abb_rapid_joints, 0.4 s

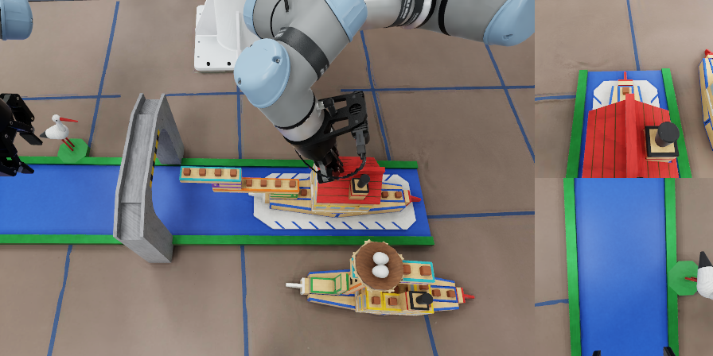R joints 60 -71 114 -106 127 134, 510 -395 216, -1 1 -100, -100 7 1, 57. L joints -40 -148 -86 -49 -99 -137, 549 181 189, 4 51 -86, 100 -9 0, 10. Camera 845 -9 791, -42 7 -91, 8 100 5
T_ROB_R: MoveAbsJ [60.1,-71.3,113.7,-105.8,127.5,133.8], vmax, fine, tool0;
T_ROB_R: g_MoveTo 57.1;
T_ROB_L: MoveAbsJ [-40.2,-147.8,-86.1,-48.9,-98.7,-136.8], vmax, fine, tool0;
T_ROB_L: g_MoveTo 10.0;

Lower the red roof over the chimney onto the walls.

T_ROB_R: g_MoveTo 57.3;
T_ROB_L: MoveAbsJ [-40.2,-147.8,-85.9,-49.2,-98.7,-136.9], vmax, fine, tool0;
T_ROB_L: g_MoveTo 3.8;
